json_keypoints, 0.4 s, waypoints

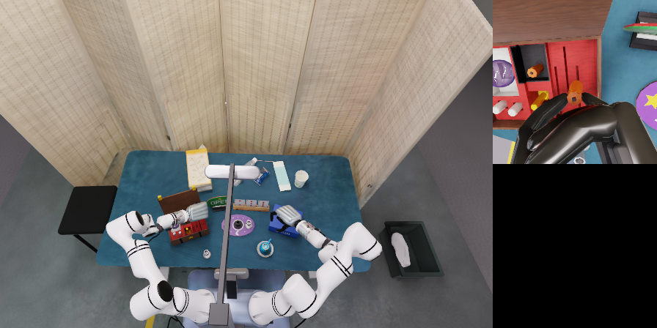R 349 -190 202, -27 65 -70, 89 46 8, 42, tips -25 98 118, -42 131 139, -43 79 93, -54 79 74, -68 84 61. L 443 192 118, 6 14 -99, 27 -96 -12, 13, tips 28 99 112, 53 112 132, 49 78 87, 63 78 74, 72 83 55. Camera -123 -33 1402, 56 -2 -83, 0 -100 2
{"right": {"points": [382.0, -268.1, 286.7, 321.6, -203.7, 199.6, 376.6, -175.3, 204.7], "thumb": [-24.6, 98.5, 118.5], "index": [-41.6, 131.2, 139.2], "middle": [-42.9, 79.4, 92.6], "ring": [-54.4, 79.1, 74.4], "little": [-68.3, 84.1, 61.3]}, "left": {"points": [436.4, 175.6, 236.3, 447.5, 176.6, 115.7, 438.7, 207.8, 119.6], "thumb": [27.7, 98.7, 112.4], "index": [52.5, 112.4, 132.1], "middle": [49.4, 78.0, 86.6], "ring": [63.1, 78.0, 73.7], "little": [72.1, 83.5, 54.6]}}

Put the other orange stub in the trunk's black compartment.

{"right": {"points": [382.1, -267.8, 286.9, 319.2, -205.0, 199.4, 379.1, -173.8, 204.9], "thumb": [-24.5, 98.6, 118.3], "index": [-41.6, 130.7, 139.1], "middle": [-42.8, 79.4, 92.5], "ring": [-54.3, 79.1, 74.3]}, "left": {"points": [442.8, 240.7, 224.4, 453.2, 247.8, 104.7, 448.3, 267.0, 107.1], "thumb": [27.7, 98.6, 112.5]}}
